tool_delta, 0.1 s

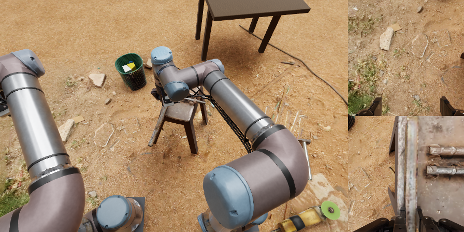R -45 765 541, 0 100 4, 95 1 -31, 19. L -576 619 397, -2 100 4, 99 1 11, 88. Camera 806, -1 85 52, 100 1 0

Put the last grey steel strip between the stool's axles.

R499496512500500500485 L500500500500500500501
